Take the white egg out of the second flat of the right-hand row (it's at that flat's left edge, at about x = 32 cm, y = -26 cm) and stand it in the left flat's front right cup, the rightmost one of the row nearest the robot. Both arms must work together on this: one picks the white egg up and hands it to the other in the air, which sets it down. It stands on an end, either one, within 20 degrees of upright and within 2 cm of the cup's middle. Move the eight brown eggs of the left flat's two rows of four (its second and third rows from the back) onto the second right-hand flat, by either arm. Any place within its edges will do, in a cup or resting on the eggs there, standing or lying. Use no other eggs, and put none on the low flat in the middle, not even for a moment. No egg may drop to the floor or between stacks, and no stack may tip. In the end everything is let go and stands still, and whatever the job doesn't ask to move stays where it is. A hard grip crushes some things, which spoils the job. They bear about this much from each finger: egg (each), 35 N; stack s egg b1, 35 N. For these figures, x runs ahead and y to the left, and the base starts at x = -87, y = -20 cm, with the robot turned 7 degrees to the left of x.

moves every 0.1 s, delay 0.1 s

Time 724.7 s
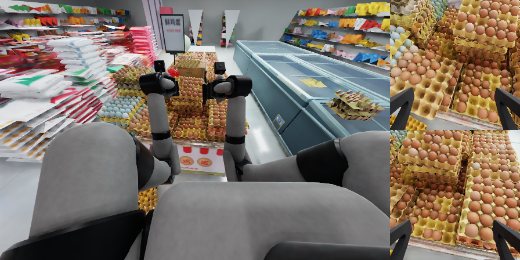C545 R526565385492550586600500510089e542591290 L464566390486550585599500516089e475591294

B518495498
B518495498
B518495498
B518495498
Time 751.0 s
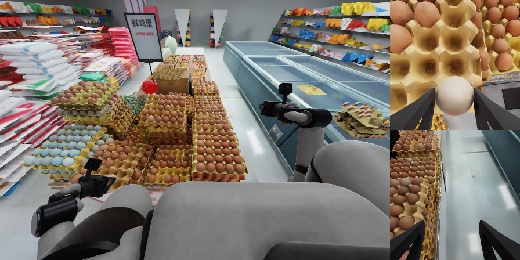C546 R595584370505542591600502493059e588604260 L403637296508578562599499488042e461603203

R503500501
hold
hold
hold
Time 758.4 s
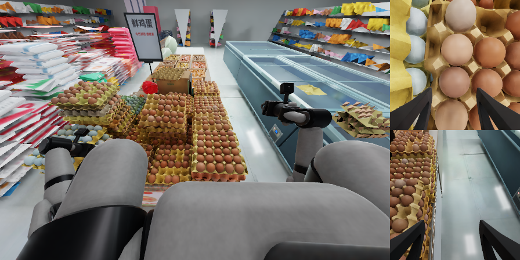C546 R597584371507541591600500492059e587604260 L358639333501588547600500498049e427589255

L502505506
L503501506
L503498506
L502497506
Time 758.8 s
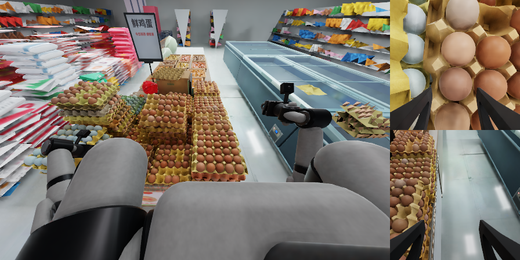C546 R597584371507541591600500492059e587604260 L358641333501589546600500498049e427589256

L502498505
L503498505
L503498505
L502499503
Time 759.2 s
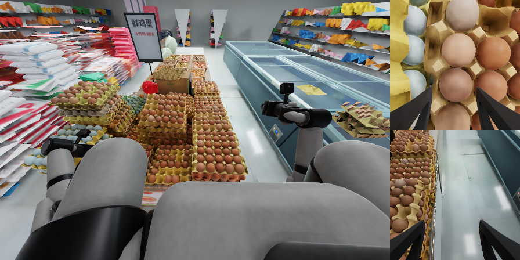C546 R597584371507541591600500492059e587604260 L358641334501588547600500498049e427589256

L502499503
L501499502
L501499502
hold
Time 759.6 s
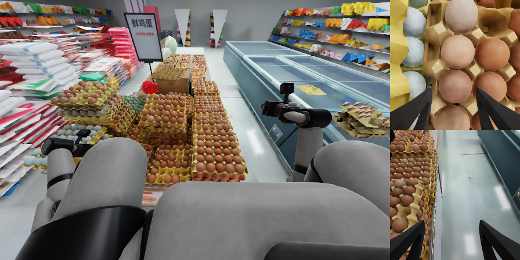C546 R597584371507541591600500492059e587604260 L358641334501588547600500497049e427589256

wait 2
L500502502
L500504504
L500506503
L499509499
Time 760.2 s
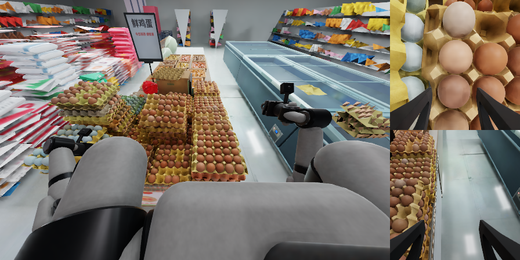C546 R597584371507541591600500492059e587604260 L359641336502588547600500496049e427589257

L499508498
L499508499
L499507500
L499506499
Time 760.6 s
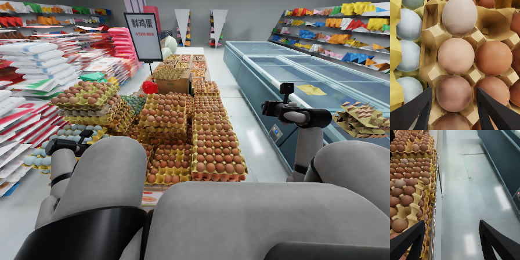C546 R597584371507541591600500492059e587604260 L359644336502588547600500496049e427589258

L499506499
L499507499
L499507499
L500506499
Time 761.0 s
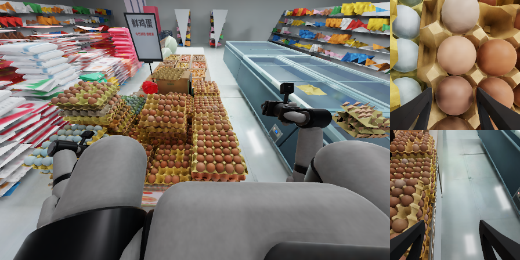C546 R597584371507541591600500492059e587604260 L358646336502588547600500496049e428589258

L499504499500499499495
L500502500500499499495
L499501500500500500492
L499500500500500500492
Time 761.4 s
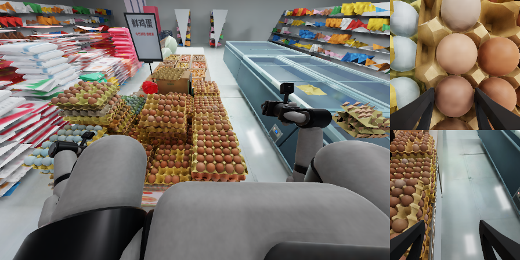C546 R597584371507541591600500492059e587604260 L358647336502588547600500496044e428589259

L500500500500500500495
L500501500500500500495
L500501499500499500506
hold
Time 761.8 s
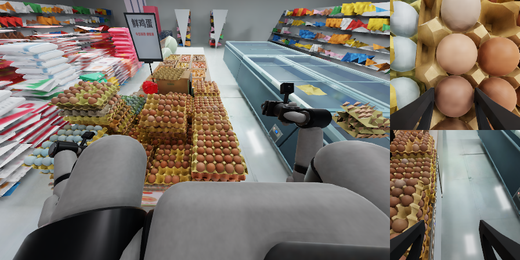C546 R597584371507541591600500492059e587604260 L358647336502588547600500496044e428589259

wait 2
L499487500
L499474500
L501465500
L499461499
L507466503501501500500
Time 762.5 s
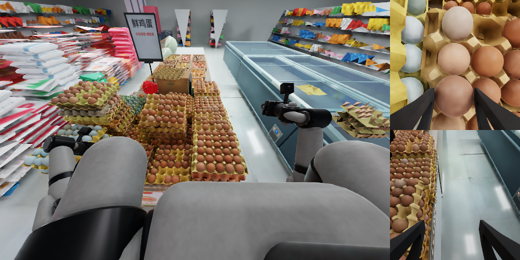C546 R597584371507541591600500492059e587604260 L359637337502588548600499497044e427589257

L514472505
L522480509502501500500
L526485511504501500500
L528487513504501499500
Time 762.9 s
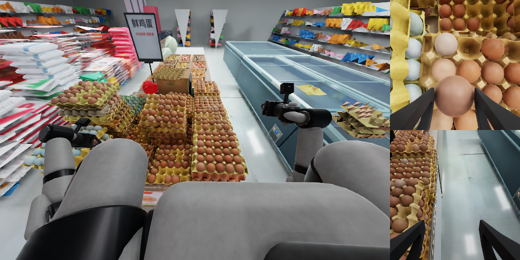C546 R597584371507541591600500492059e587604260 L366625341502586551600500495044e426589255

L529491512504500499500
L529490513504501499500
L530490514504501499500
L528489514504500500500
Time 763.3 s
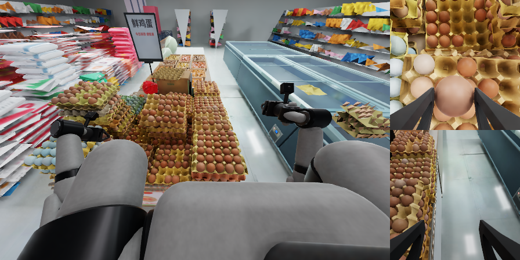C546 R597584371507541591600500492059e587604260 L378620347505582557600499493044e430593254

L528488514504500500500
L528488514504500500500
L528488515504500500500
L528486516505501500500
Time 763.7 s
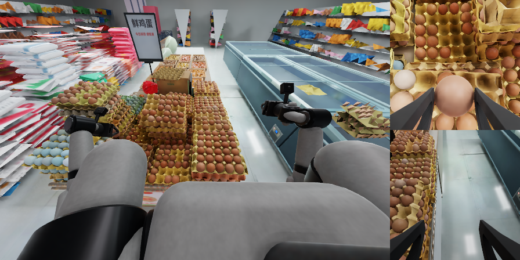C546 R597584371507541591600500492059e587604260 L391616353506579561600498492044e433596255

L527485516505501501500
L528486515504500501500
L530487515504501500500
L528487515505501500500
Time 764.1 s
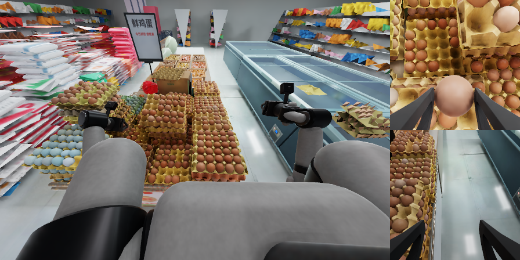C546 R597584371507541591600500492059e587604260 L403611359508575565599499490044e437598258

L528487514505500500500
L530488514504500499500
L530487514504500500500
L529487514504500500500
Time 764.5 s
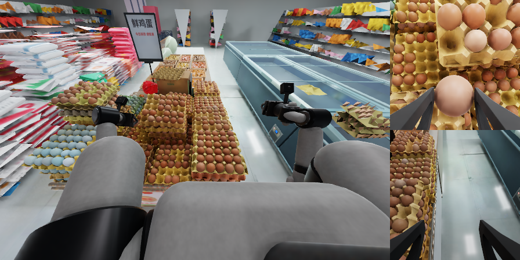C546 R597584371507541591600500492059e587604260 L416607365509571569599499488044e441600262

L530488514504501500500
L530489513504501500500
L530489513504501500500
L530490513504501500500
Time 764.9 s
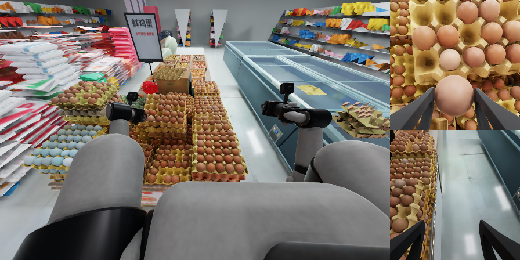C546 R597584371507541591600500492059e587604260 L429603371511568573599499486044e446601266

L530490512504500500500
L531491511504500499500
L532491512503501499500
L531491511503501500500
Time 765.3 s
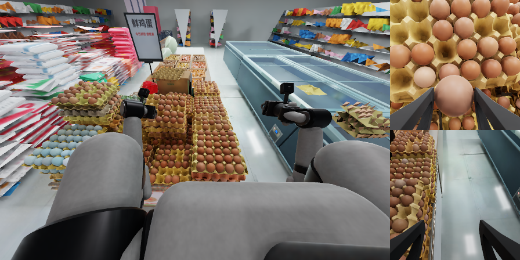C546 R597584371507541591600500492059e587604260 L443600376513564575599499483044e453603269

L531490511503501500500
L531492511503501499500
L531493511503501499500
L531494511503501500500
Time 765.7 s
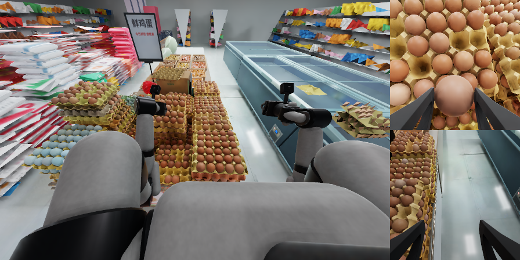C546 R597584371507541591600500492059e587604260 L457597380516561577598499480044e459603273

L532494510503501500500
L532494511503501500500
L532494512503501500500
L532495512503501500500
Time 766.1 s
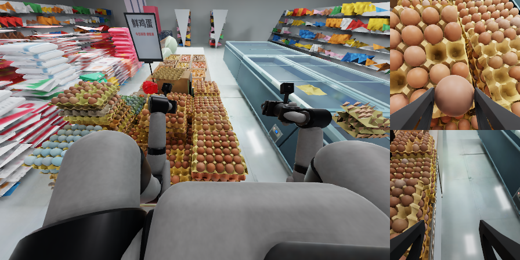C546 R597584371507541591600500492059e587604260 L471596384518559579598499478044e468603276

L532497512503501500500
L531500513503501500500
L531502513502501499500
L532505512502501499500
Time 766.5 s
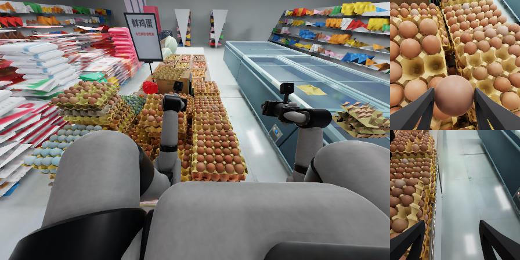C546 R597584371507541591600500492059e587604260 L485595388520556580597499476044e476603278

L532507512
L531511512501501500500
L530512513
L528515512
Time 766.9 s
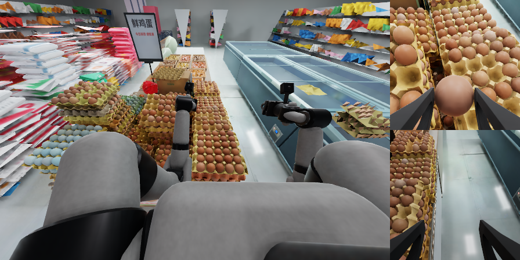C546 R597584371507541591600500492059e587604260 L498598393522555581597499474044e485601280

L528516512501501500500
L528518512
L527519512
L527520512499501500500
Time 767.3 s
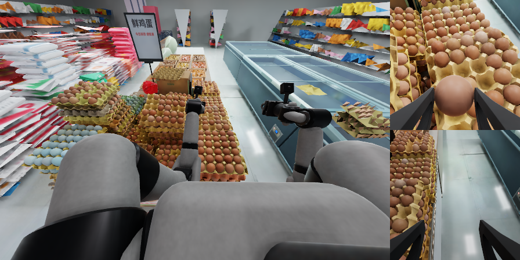C546 R597584371507541591600500492059e587604260 L510605398523554581596500473044e492600280

L525520512e510493506
L524521512
L524519513
L515510509
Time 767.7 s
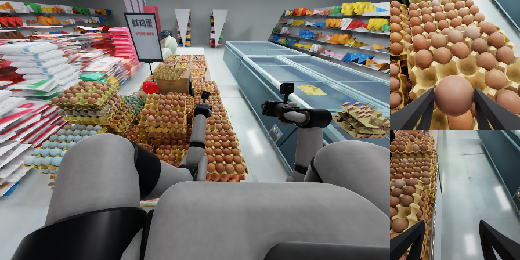C546 R597584371507541591600500492059e587604260 L520615402523555580596500472044e497597282

L513508508500501500500
L513508510
L516511509
L508506505e496495507
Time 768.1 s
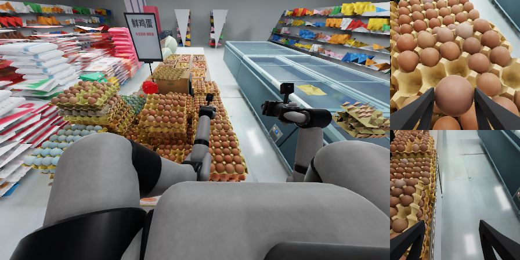C546 R597584371507541591600500492059e587604260 L527620405524556579596500471044e500594284

L505502505e494496507
L506502506
L506507505
L505505505
